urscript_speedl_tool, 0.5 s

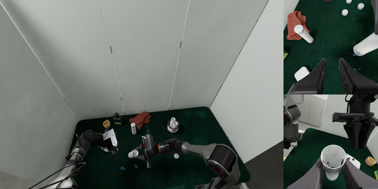R -64 751 273, -97 25 -8, -16 -31 94, 31. L -162 756 345, 55 78 31, 40 8 -91, 24. Camera 975, -2 71 70, 100 3 0

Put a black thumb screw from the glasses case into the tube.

speedl(in_tool([0.000, 0.000, 0.000, 0.00, 0.00, 0.00]), a=5) # right
rq_move(255) # right
speedl(in_tool([-0.084, -0.074, 0.045, 0.00, -0.24, -0.15]), a=5) # left
rq_move(193) # left
